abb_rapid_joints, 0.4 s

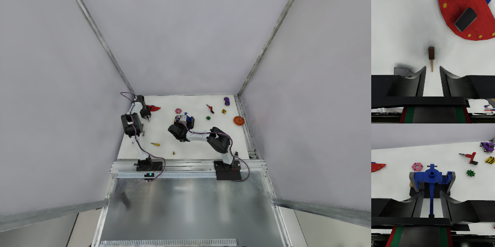R joints 63 115 75 -6 66 43, 336 32 117, 94 -17 -30, -17 -99 1, 45. L joints 9 127 100 -48 -5 -15, 453 384 42, 27 12 -96, 42 -91 0, 36. Camera -146 2 970, 49 1 -87, -1 -100 -2
T_ROB_R: MoveAbsJ [62.8,115.1,74.6,-5.7,66.1,43.1], vmax, fine, tool0;
T_ROB_R: g_MoveTo 45.4;
T_ROB_L: MoveAbsJ [9.5,126.5,100.5,-47.6,-4.7,-14.5], vmax, fine, tool0;
T_ROB_L: g_MoveTo 36.5;

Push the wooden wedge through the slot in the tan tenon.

T_ROB_L: MoveAbsJ [9.7,129.8,100.1,-46.3,-4.7,-14.8], vmax, fine, tool0;
T_ROB_L: g_MoveTo 35.8;
